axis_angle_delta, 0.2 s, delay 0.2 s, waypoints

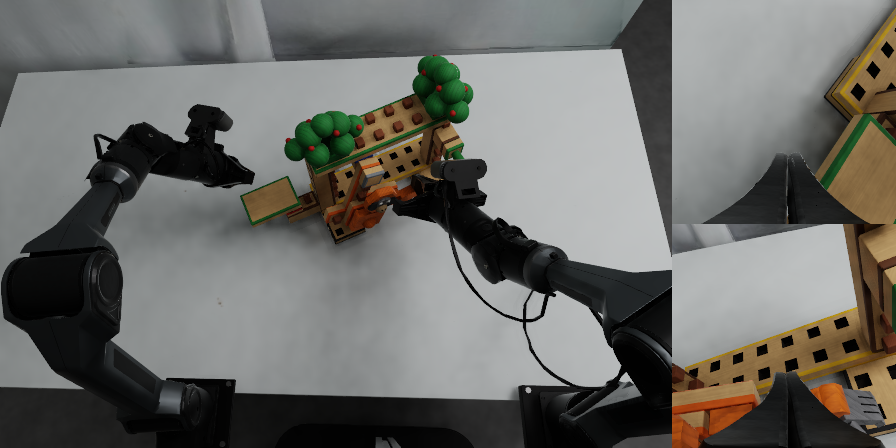R 366 -79 132, 74 44 -50, 26 -88 -39, 0. L 396 228 109, 23 -49 -84, -42 -83 37, 0. Camera -2 -2 869, 37 8 -93, 2 -100 -8

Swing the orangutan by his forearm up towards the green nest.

right position: 0.0 -0.1 0.0; rotation: -0.86 -0.23 -0.46 0.1
left position: 0.5 -1.0 -1.2; rotation: -0.95 -0.06 -0.30 1.6
